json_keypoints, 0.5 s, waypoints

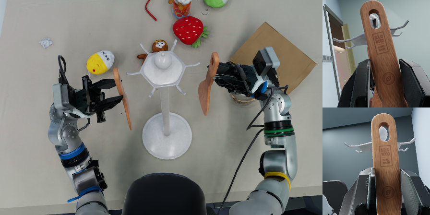R 298 -112 334, -7 79 61, 99 13 -6, 26. L 275 86 338, -4 -81 58, -98 -9 -18, 28. Camera -5 12 869, 40 -2 -91, -8 -100 -2
{"right": {"points": [305.9, -206.8, 261.1, 275.2, -114.8, 335.4, 320.4, -108.7, 332.5]}, "left": {"points": [278.8, 183.3, 267.9, 251.0, 83.7, 333.4, 298.0, 88.0, 342.3]}}

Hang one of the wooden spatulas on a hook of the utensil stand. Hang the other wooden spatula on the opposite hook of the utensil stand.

{"right": {"points": [304.9, -203.7, 264.1, 285.8, -110.2, 337.5, 305.6, -107.4, 336.4]}, "left": {"points": [277.8, 185.6, 267.1, 264.7, 87.8, 336.2, 284.3, 89.9, 339.8]}}
